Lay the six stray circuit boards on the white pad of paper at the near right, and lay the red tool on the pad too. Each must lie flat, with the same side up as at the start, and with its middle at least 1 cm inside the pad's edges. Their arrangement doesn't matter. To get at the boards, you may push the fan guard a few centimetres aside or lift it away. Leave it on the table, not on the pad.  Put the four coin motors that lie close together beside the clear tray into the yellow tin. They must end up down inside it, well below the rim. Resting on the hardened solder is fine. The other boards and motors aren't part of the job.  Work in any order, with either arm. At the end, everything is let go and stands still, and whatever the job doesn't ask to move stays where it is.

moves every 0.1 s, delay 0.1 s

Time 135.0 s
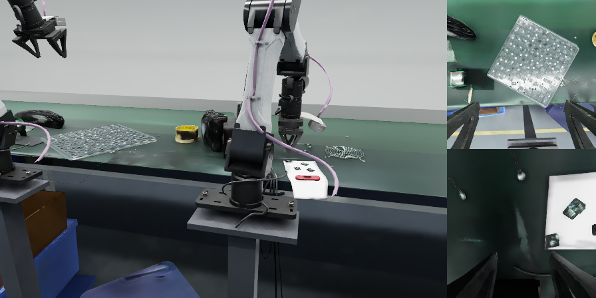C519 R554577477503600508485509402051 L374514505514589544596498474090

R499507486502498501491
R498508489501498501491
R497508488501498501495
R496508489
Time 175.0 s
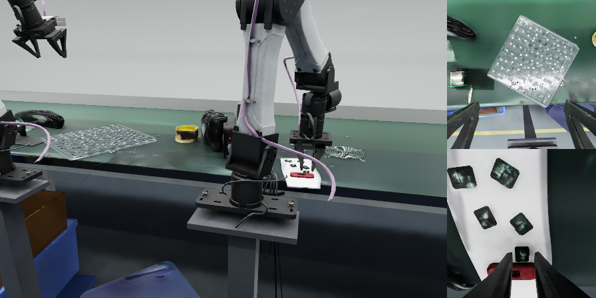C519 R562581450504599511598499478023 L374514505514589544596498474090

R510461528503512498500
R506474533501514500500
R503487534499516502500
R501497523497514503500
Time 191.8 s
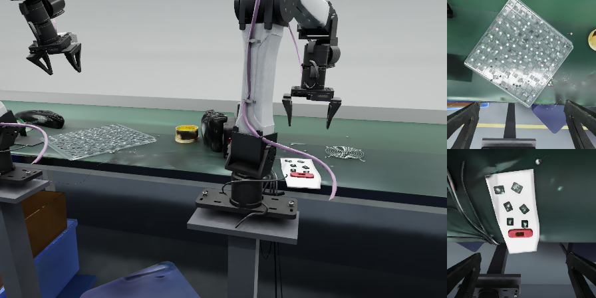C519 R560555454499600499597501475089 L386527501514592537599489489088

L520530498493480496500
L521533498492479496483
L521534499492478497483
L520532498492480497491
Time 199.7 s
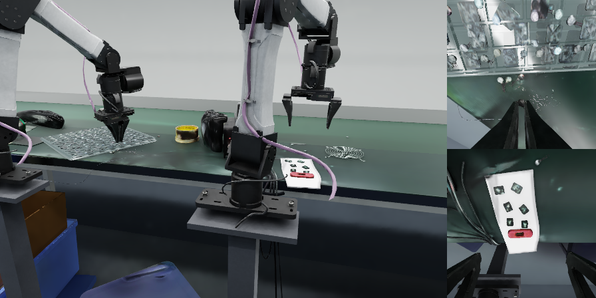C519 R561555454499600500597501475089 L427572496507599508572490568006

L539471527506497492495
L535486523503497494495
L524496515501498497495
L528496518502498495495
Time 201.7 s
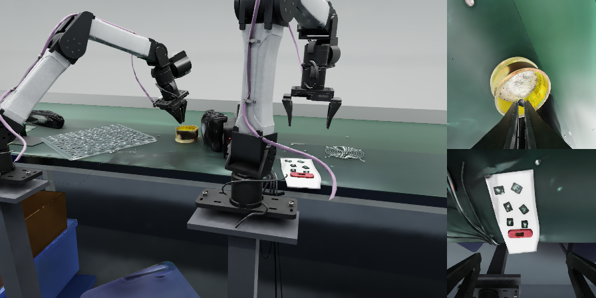C519 R561555454499600500597501475089 L469570525527593524562464569006

L516506513503499495495
L514504511503499494495
L513505511503499495495
L512507510503500495495
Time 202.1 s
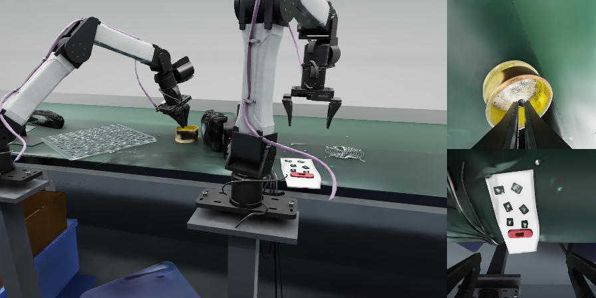C519 R561555454499600500597501475089 L471573527527593525562463570006

L510510509502500496495
L510511508502500496495
L508513508502500497495
L507512507501500497495
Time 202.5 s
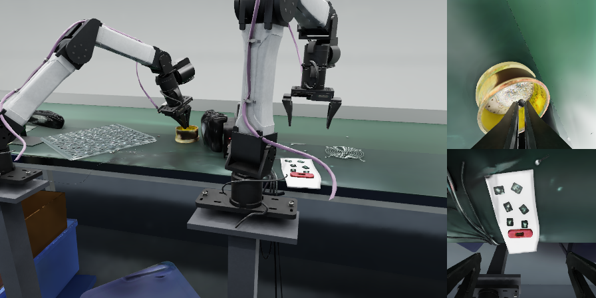C519 R561555454499600500597501475089 L472575528529592526561461569006

L506511506
L505509505
L505507505
L505507505
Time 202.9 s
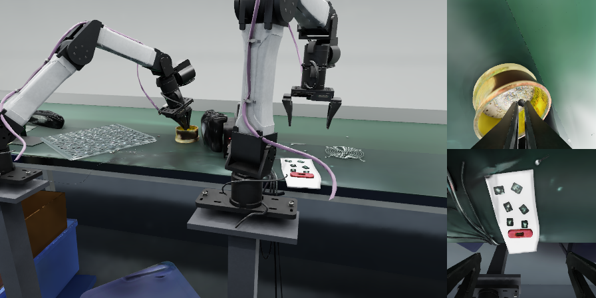C519 R561555454499600500597501475089 L473576529529592526561461569006

L505507505
L505506503
L503504501
L502502500
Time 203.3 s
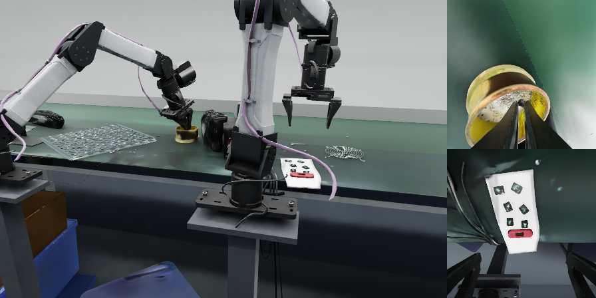C519 R561555454499600500597501475089 L474578529530592527560460569006

hold
hold
hold
hold
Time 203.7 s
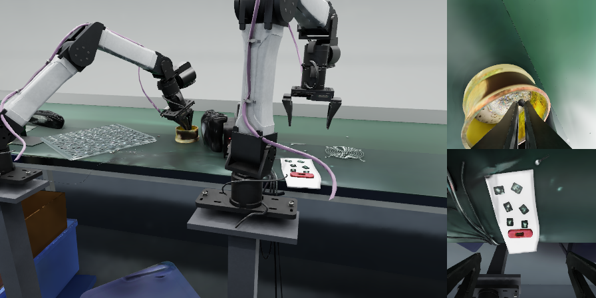C519 R561555454499600500597501475089 L474578529531591527560459569006

hold
L499499500500500500514
L499499500500500500510
L500499500500500500507
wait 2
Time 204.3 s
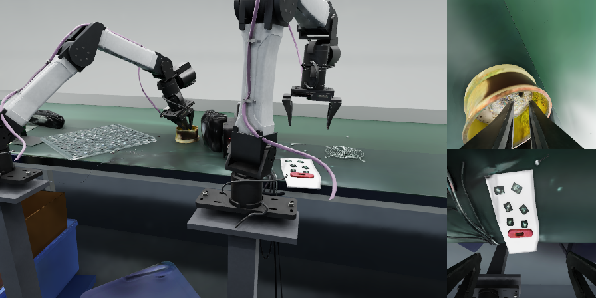C519 R561555454499600500597501475089 L474578529531591526560460569015

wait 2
L501490501502500499500
L502481502503500498500
L500466501503500498500
L498450500503500498500
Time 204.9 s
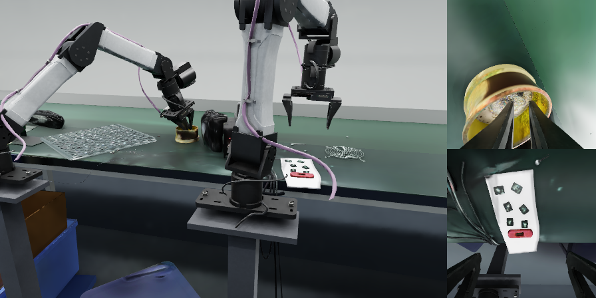C519 R561555454499600500597501475089 L474578529531592526560460569015

L493428497503500497500
L489409495504500496500
L490421495505501496500
L481445487502501499500
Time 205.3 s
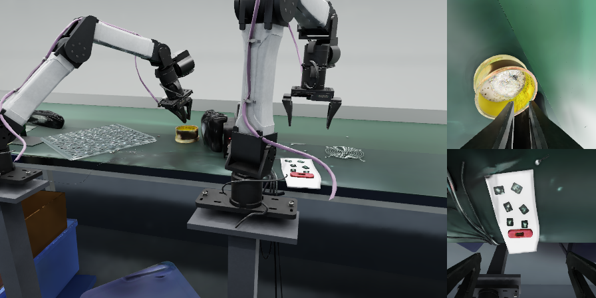C519 R561555454499600500597501475089 L473561528532591528560458568015

L469474479498501504500
L458491473495501508500
L466493480496501506500
L467489483498502505506
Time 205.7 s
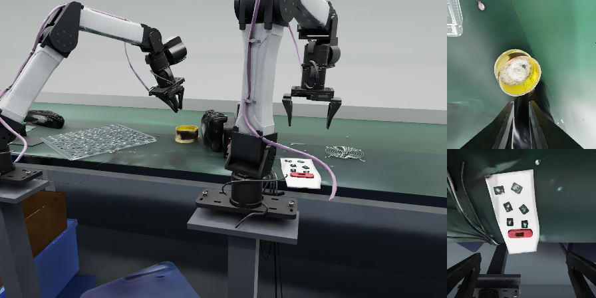C519 R561555454499600500597501475089 L465559522528593524562464570015

L466488483499502504506
L460490478498502505500
L469489483499502503500
L469489484499502503509
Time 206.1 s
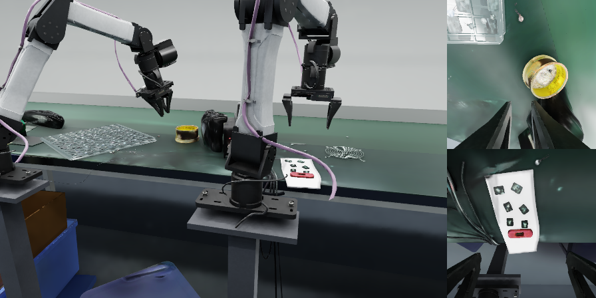C519 R561555454499600500597501475089 L454560514521596519564472572020

L467492482498503504509
L460495477497503506505
L468492483498502504500
L468492482498502505508
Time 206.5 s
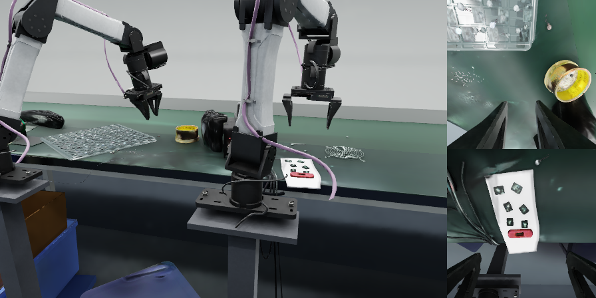C519 R561555454499600500597501475089 L445561509517598515566478572029

L466494480497502505508
L459497475496502507500
L466495481497502505500
L466497482497502505506
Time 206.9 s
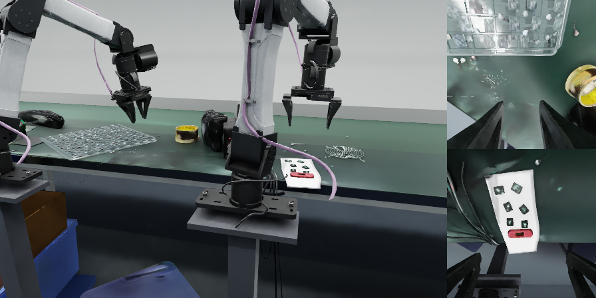C519 R561555454499600500597501475089 L435563502511599510567486573037

L465502481497503506506
L459506476496503507500
L468503482497503505500
L475509487500502503500
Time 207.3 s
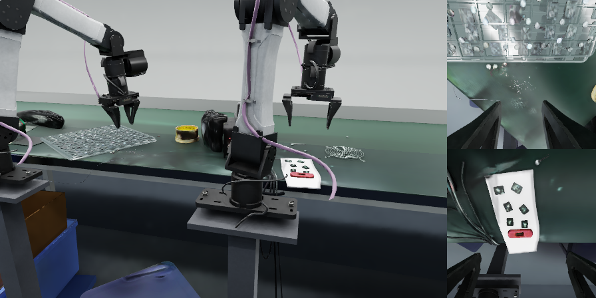C519 R561555454499600500597501475089 L426566496506600505568493573042

L482514492
L483519492502502501500
L487516497503502500500
L492507502504502498500
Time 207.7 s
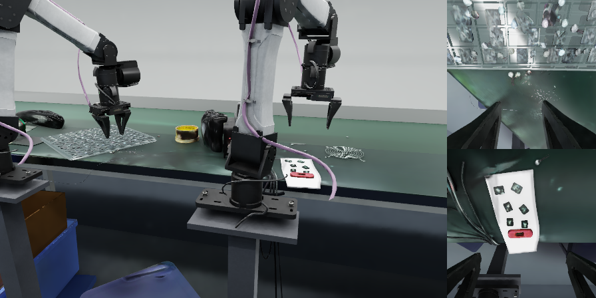C519 R561555454499600500597501475089 L419574491502600501569498572042

L495504505505502498500
L498502506505502498500
L498503505504502499500
L497504504503502499500
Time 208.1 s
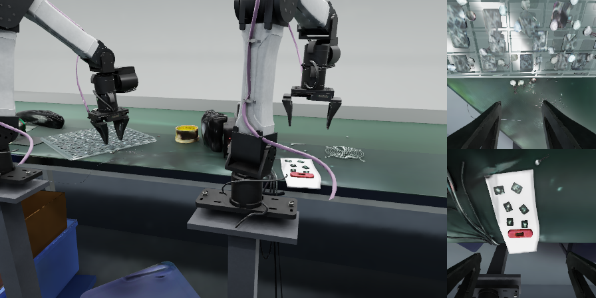C519 R561555454499600500597501475089 L419577492504600503570495572042

L496505503
L495506501
L495507501
L495506501
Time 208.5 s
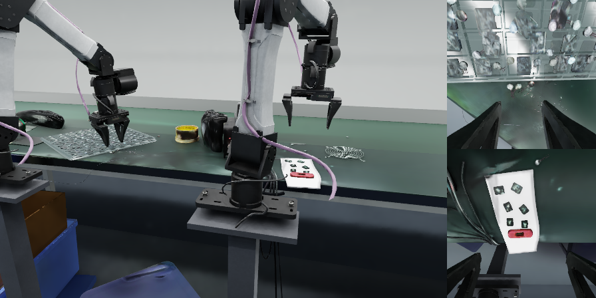C519 R561555454499600500597501475089 L419579492506600505570493571042

L495504501
L495503500
L494502500
L494502499
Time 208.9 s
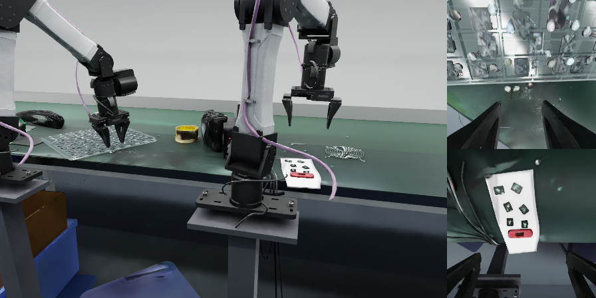C519 R561555454499600500597501475089 L420580493507600506570491571042

L494502499
L494502499
L495501499
L496501499
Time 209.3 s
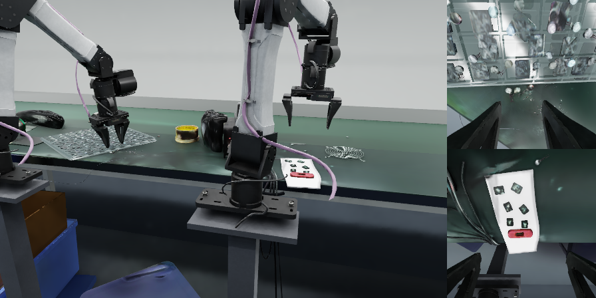C519 R561555454499600500597501475089 L419580493506600506570492571042

L497500498
L498500498
hold
hold
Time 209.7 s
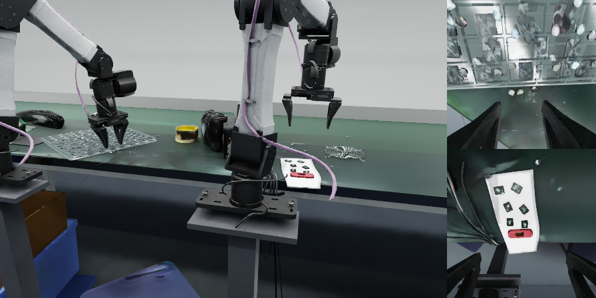C519 R561555454499600500597501475089 L418580492505600505571493570042

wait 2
L499502500499499501500
L498505500498499502500
L497506500497499502500
L497507500497499502500
